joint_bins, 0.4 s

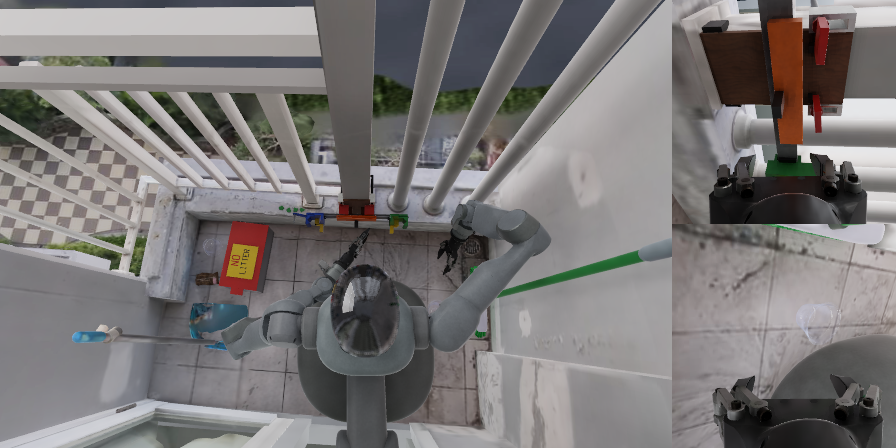R joints 38 49 -130 81 -125 -7 59, 266 -316 206, -53 25 -81, -85 -14 51, 84. L joints 74 -52 17 -107 -111 -17 14, 378 -6 296, 81 -56 -15, 14 -7 99, 61. Camera -11 6 1834, 26 7 -96, 4 -100 -7

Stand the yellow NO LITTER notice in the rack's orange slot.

128 128 128 128 128 128 128 222 151 145 113 104 110 106 111 160
